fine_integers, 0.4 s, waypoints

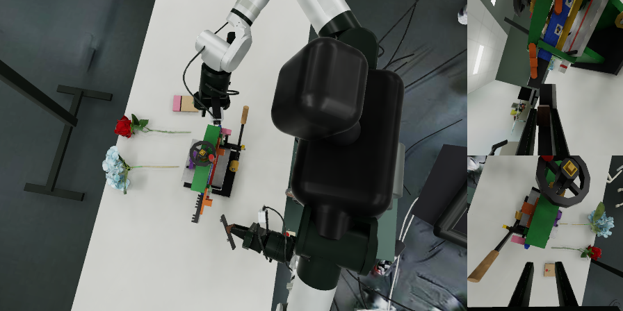R 353 -110 281, 8 41 -91, 93 30 22, 30. L 185 246 168, 97 -16 -17, -21 -37 -90, 18. Camera 198 234 1250, 5 -22 -97, -98 -22 0
35338,-11039,28123,-16552,-23894,-5885,3048,18483,24603,16786,-15940,12378,-14974,1790

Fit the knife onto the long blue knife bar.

35357,-11032,28151,-16547,-23904,-5888,3161,23355,10674,16812,-10882,15386,-16529,0
